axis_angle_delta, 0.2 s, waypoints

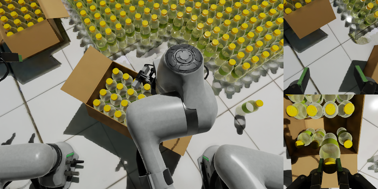R 211 -113 286, -2 0 -100, 89 -47 -1, 30. L 343 445 370, 44 -2 -90, 3 -100 4, 90. Camera 57 -47 925, 28 3 -96, 2 -100 -3

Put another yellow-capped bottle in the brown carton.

right position: 0.1 -0.7 -8.1; rotation: -0.19 -0.87 0.47 1.1; gripper: 0.0
